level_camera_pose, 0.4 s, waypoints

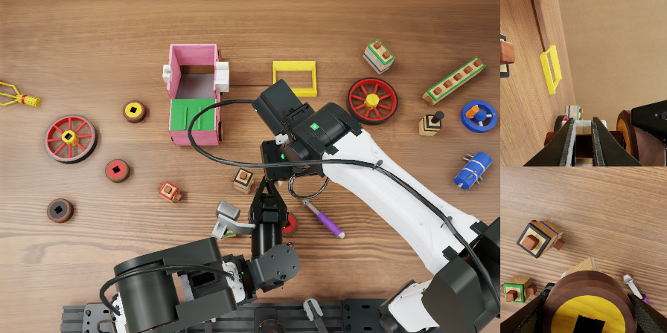R 57 746 253, -14 98 16, 98 11 19, 51. L 28 785 230, 2 8 100, 9 -99 8, 13. Camera 905, -1 95 32, 100 1 0
R514687313486598516598511519051 L507696307502508600509401508013

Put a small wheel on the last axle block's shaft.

R514687313486598516598511519011 L507696307501508600509401508000
